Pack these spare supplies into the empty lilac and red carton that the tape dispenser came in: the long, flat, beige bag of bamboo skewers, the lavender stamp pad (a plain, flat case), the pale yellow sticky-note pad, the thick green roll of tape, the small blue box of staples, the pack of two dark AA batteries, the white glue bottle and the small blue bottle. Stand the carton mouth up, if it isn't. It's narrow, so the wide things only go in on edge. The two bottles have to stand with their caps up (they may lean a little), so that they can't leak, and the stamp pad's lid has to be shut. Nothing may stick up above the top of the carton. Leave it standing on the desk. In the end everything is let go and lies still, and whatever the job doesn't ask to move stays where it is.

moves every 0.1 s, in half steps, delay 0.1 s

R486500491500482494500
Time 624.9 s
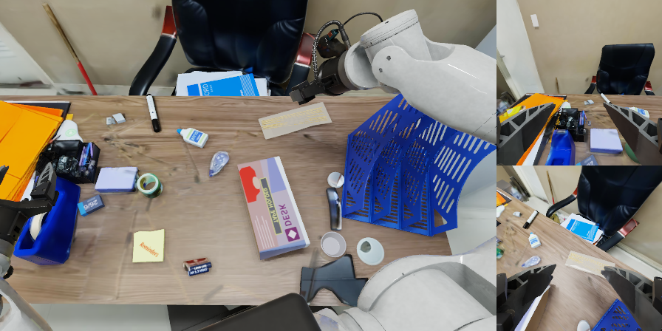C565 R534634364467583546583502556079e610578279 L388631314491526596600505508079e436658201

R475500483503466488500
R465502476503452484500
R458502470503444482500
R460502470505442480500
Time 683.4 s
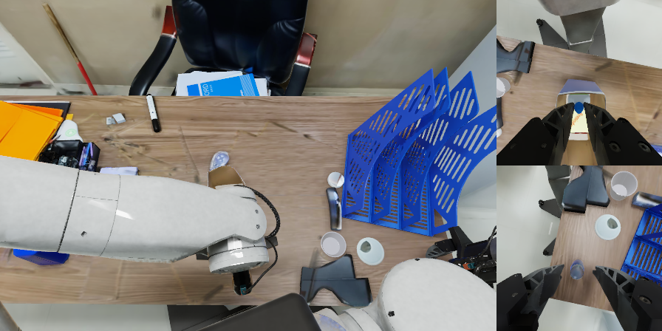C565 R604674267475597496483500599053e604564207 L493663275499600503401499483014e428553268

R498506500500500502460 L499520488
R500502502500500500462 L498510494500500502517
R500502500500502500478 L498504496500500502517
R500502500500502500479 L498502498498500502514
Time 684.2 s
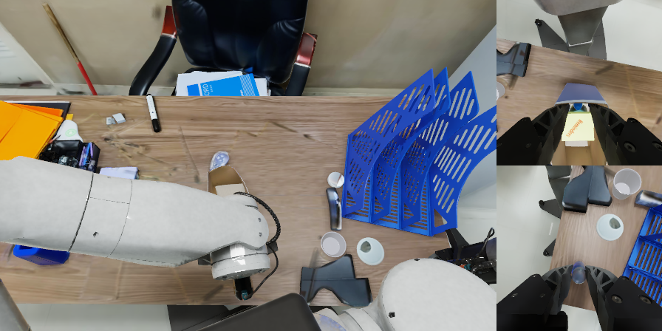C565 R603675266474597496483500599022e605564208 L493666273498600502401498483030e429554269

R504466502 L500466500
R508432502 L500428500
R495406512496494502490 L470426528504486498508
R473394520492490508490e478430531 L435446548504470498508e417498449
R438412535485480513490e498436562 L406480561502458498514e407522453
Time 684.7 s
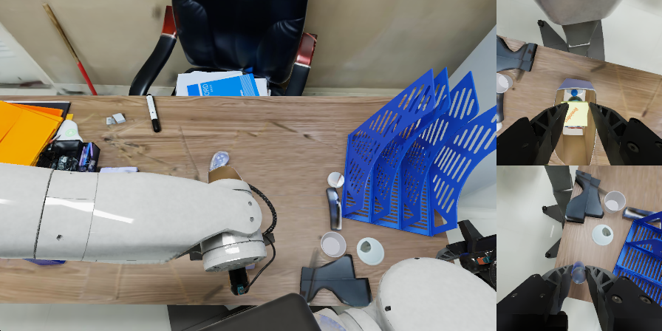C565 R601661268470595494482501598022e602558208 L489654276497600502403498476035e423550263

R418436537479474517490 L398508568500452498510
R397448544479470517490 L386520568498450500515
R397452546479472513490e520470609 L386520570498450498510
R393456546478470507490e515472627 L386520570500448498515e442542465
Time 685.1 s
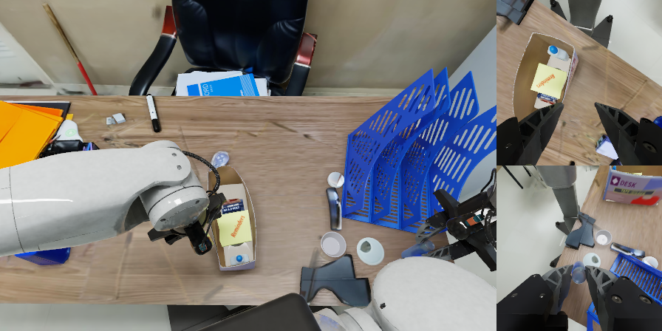C565 R582646277461589476466510593022e605551224 L468655290498600501416499446053e407555254

R399462542472468498490 L386520572500448500510e450546471
R393466546476466497490 L390520570498450498514
R389468552482468495490e504524648 L388520572500450498509
R385474551488468493490e483522651 L386520570500448500509
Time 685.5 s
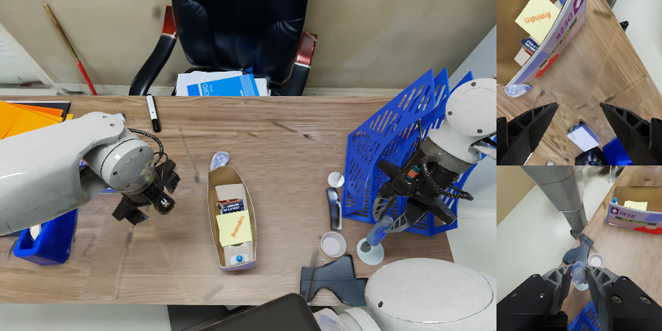C565 R561638286469583454447525581022e608551250 L445658304499600500440500420070e398563249

R389482548493466488490 L386520568500448500505
R383488547498466492490 L386520570500450500500e490540507
R377492551502466492490e374444631 L384520569500450500500e495544516
R373502553506466494490e345426611 L398518564502454498500
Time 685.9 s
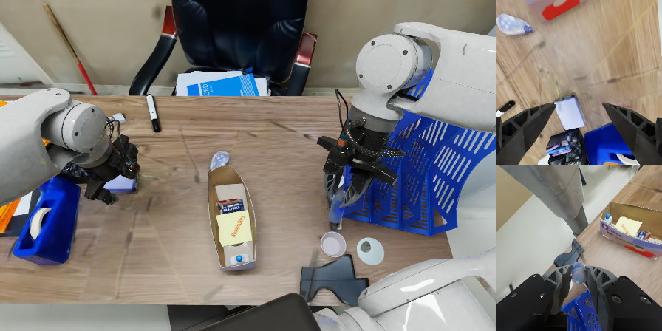C565 R539633297484584448433530568022e600552276 L422662318499600500472499404076e396569249

R383512549512466493490 L411514557502460498500
R387516550518470501490 L435510542500470500500
R383518551520470507490 L452508531500478500500
R387522550521472511490 L477504517500490500500
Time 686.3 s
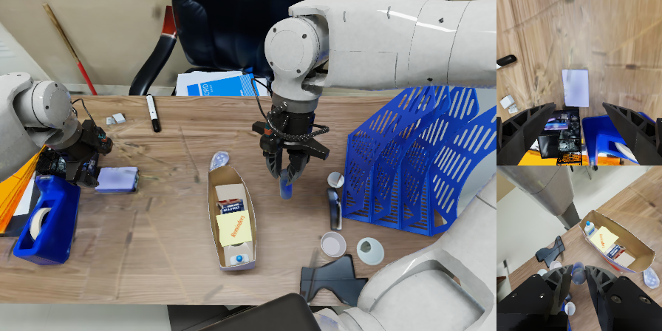C565 R514635308495589456419523554022e573542293 L406665328500600500497500400076e397574253

R387524550525472513490e406496527 L492502506
R401522542521476513490e421498518
R416520537519480511490
R438516529513486511490
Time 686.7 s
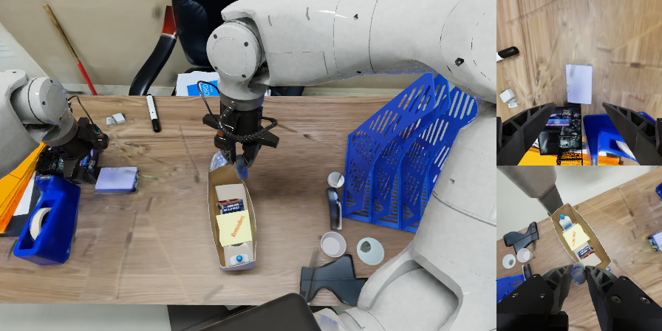C565 R493639318493595470409506541022e556542298 L404665330500600500500500400076e398575255

R453512517510488509490
R477506509506494504490
R492502500
hold
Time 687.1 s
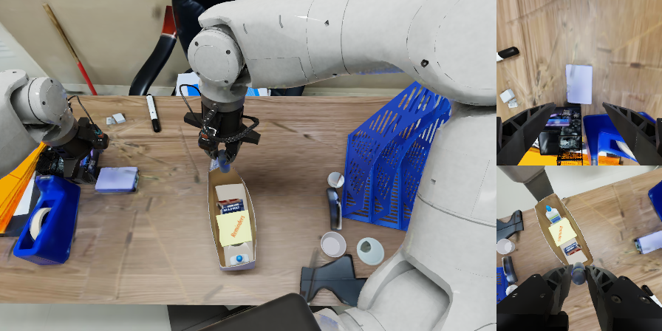C565 R485641321491597476406499535022e551543300 L404665330500600500500500400076e398575255

hold
R498510500498520500490
R498520498498540500490
R504532496500556498490 L498522500
R504534494500564498490 L498546498500498500500
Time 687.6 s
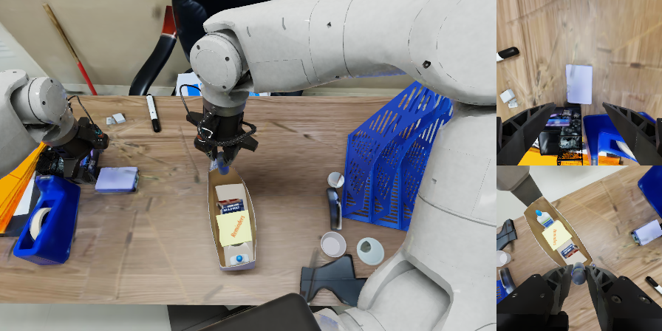C565 R484644321486596478415499553022e552543300 L404666330500600500500500400076e398576255

R504534492498568498490 L498566496
R504536494498570500490 L496576496
R504536494500570500490 L496568496
R506538492498568498490 L496558494498498500500
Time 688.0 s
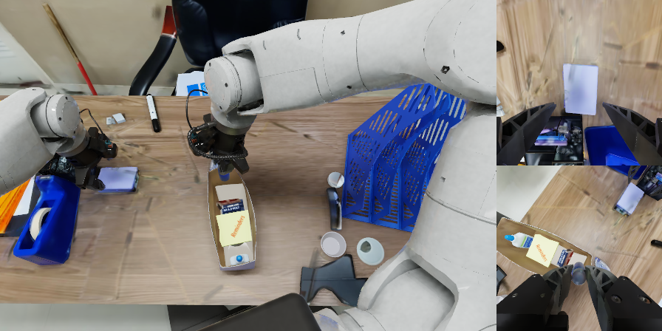C565 R483651321477597488453499588022e556544300 L404678330500600501501501400076e399581257

R505544488498564498490 L498542498
R503548488498560500490 L498532498
R503562488496534500490 L498516498500500500460
R503574490496508500490 L496506498500500502460
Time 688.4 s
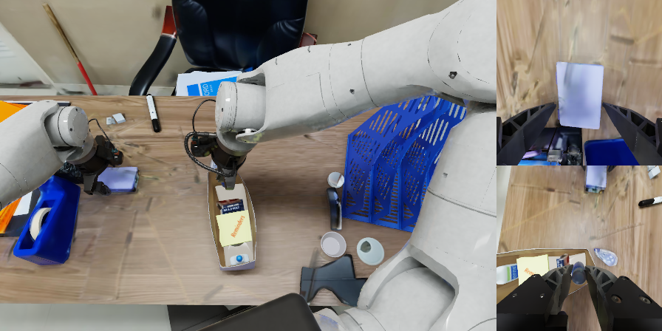C565 R484660320474597500496499600022e559548302 L405686330500600500502500400070e400585259

R502564494 L496502500500500502460
R504548496 L496502498500500500460
R502530500 L496468498500500500460
R502522498 L496434498
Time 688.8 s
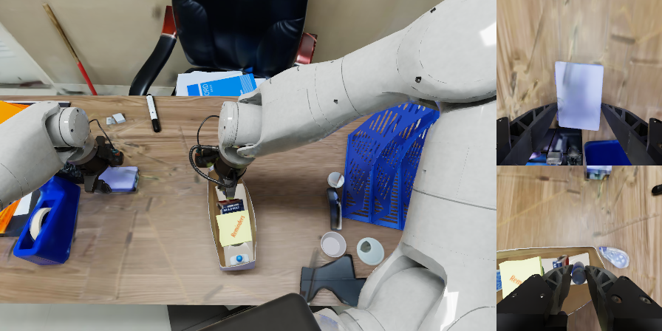C565 R484670319474596499498500600022e556554306 L404685329500600500502500400065e399585258

R502512500500500500514 L516402499502508500490
R502506500500500500509 L537390492502518500490e484452469
R502502500500500500507 L569402480502532500490e486456469
L594420471502542498490
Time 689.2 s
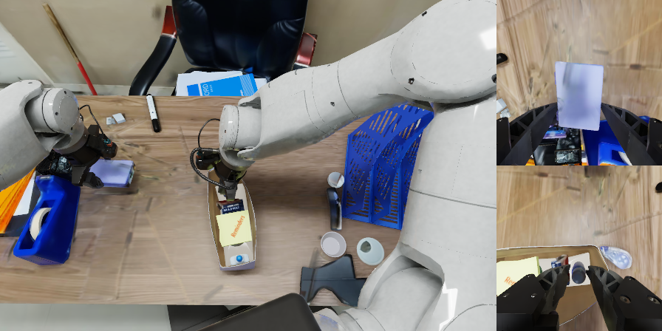C565 R484672319474596499497500600031e556554307 L409668327500600499493499400065e397577254

R502466500 L606434462500550500490
R502430500 L604438464502550500490
R505394510 L608446462502552500490
R511378515502500500500e549450455 L610452460502552500490
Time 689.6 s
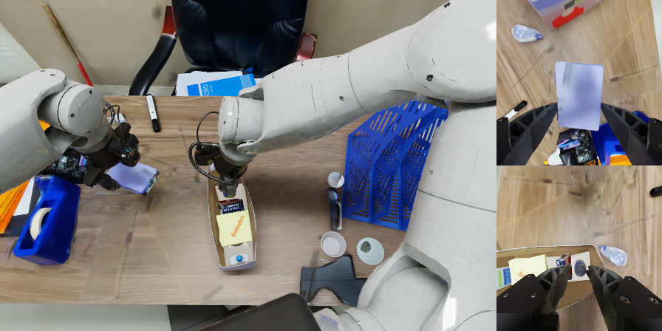C565 R485664319475597498497501600031e558551304 L430655320500600499460500408065e398569251

R534416534502496496522e546472467 L613462458500554500490
R555462547500494496522 L615472456500556500490
R573490552498496492530 L617484455500556500490
R573492552498494492520 L617492457502556500490
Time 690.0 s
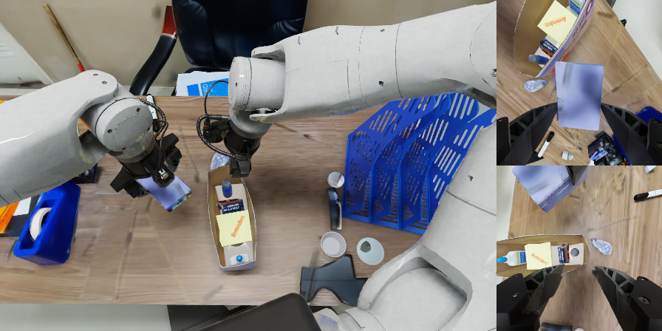C565 R493650325478598497493502600056e566545298 L453648311500600499428500430065e402564254

R577490554498494492518 L617504457502556500490
R583490559498494492509 L617512457500554500490e560482543
R567492548498496492505 L602516460500548500490e560486541
R550494537498498494500 L584516467500542500490
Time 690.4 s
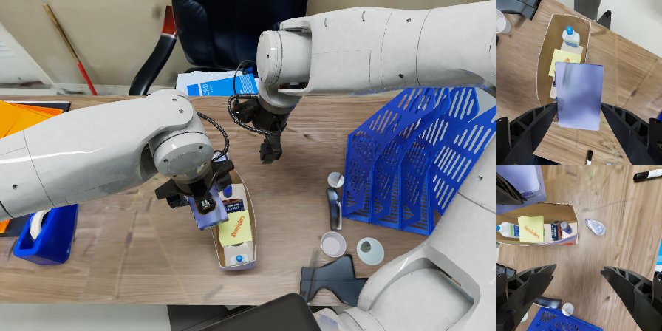C565 R509649335485599494486504599078e570544296 L477649303500600500407500463065e412561262

R525496519 L562514475500530500490
R510498509 L547512481500522500490
L523504491500512500490
L508500496
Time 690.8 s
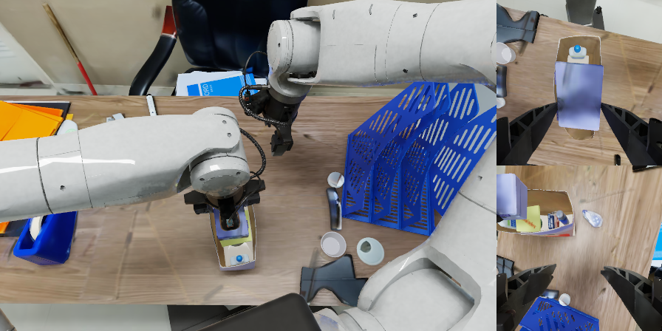C565 R513648338487599493486505599079e570544296 L489652298500600500402500482065e420561268

hold
hold
L500526500
L502552500
L498566496
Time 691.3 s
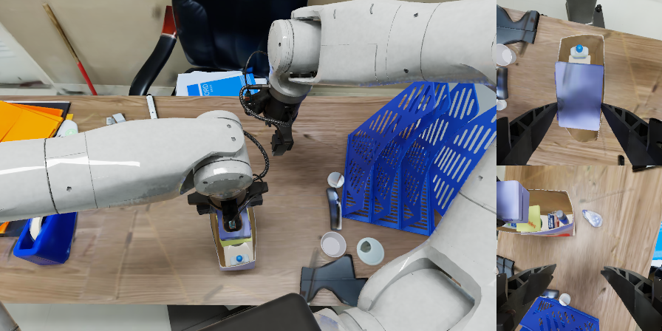C565 R513648338487599493486505599079e570544296 L490653298501600501401501484065e420561268

L498564498
L498548498
L498532498
L498516500500498500514
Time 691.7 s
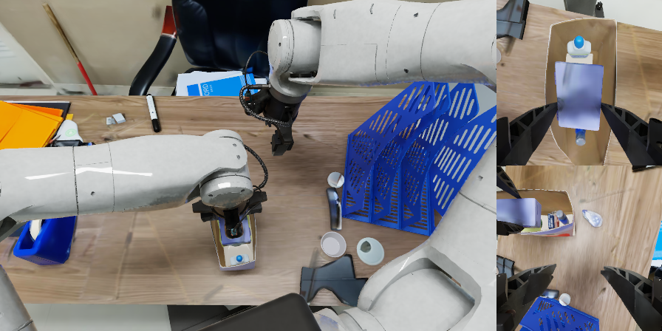C565 R513648338487599493486505599079e570544296 L490666298500600500401500484065e422567272

L498506500500498500507
L498502500500500500505
L498500500
hold
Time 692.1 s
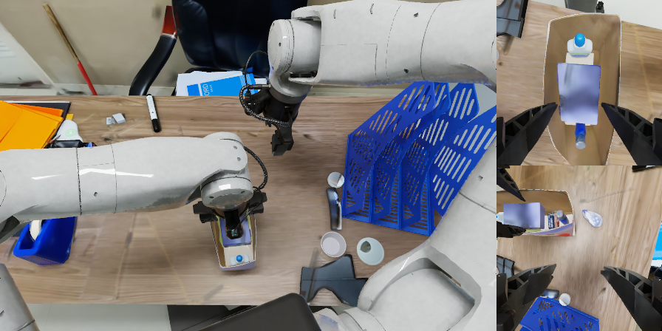C565 R513648338487599493486505599079e570544296 L490667298500600500401500483072e422568272

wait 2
L498468500
L498432500
L502408506e487466479
L502402504e489462477
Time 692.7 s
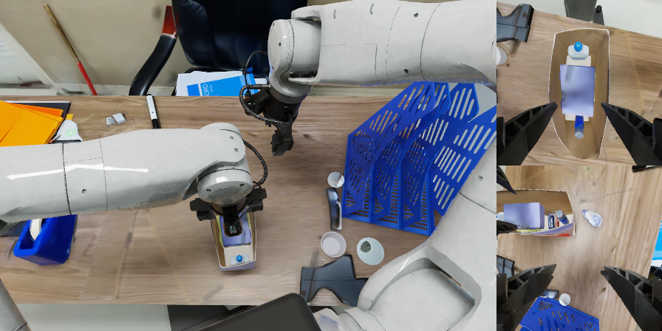C565 R513648338487599493486505599079e570544296 L489658297500600499401500483072e421564270

L504420504502500500507
L504438506502500500507
L502468504502500500505
L500488504
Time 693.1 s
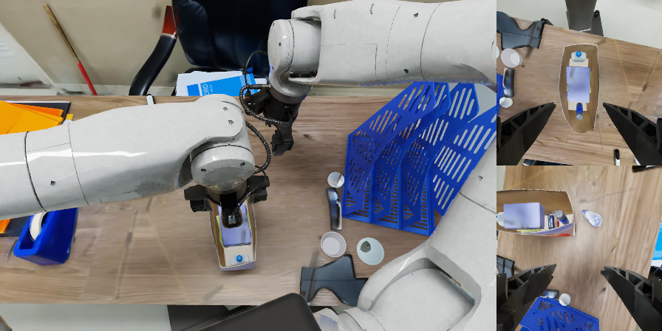C565 R513648338487599493486505599079e570544296 L490644298500600499401500483078e420559267

hold
hold
hold
hold
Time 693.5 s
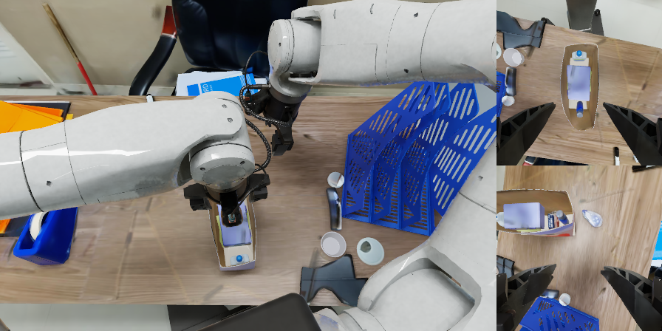C565 R513648338487599493486505599079e570544296 L490643298500600500401500483078e420558266

hold
hold
hold
hold
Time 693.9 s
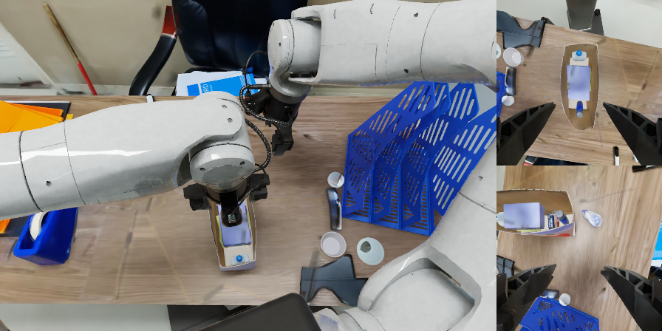C565 R513648338487599493486505599079e570544296 L489643298500600500401500483078e420558266

hold
hold
hold
hold
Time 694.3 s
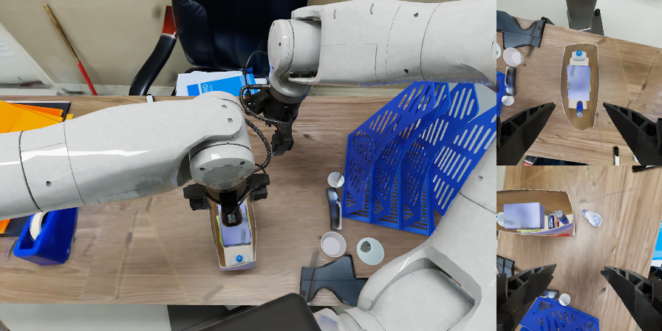C565 R513648338487599493486505599079e570544296 L489643298500600500401500483078e420558266

done
